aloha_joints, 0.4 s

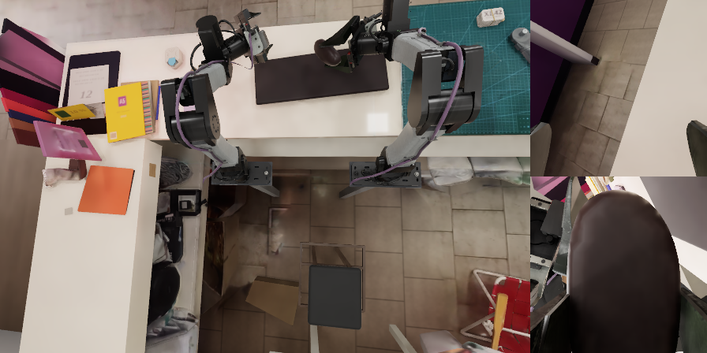R joints 4 100 55 -7 -56 64, 343 -46 112, 28 85 -44, -47 -28 -84, 61. L joints 6 95 43 29 57 60, 422 143 128, 58 -79 -21, -69 -33 -64, 87. Camera -123 5 856, 13 16 -98, 3 -99 -16
[0.100, 1.652, 0.759, 0.504, 1.003, 1.050, 1.00, 0.075, 1.748, 0.952, -0.118, -0.981, 1.113, 0.70]

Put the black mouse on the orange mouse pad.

[0.073, 1.716, 0.685, 0.774, 1.141, 1.158, 1.00, 0.140, 1.824, 1.052, -0.016, -1.165, 1.286, 0.23]
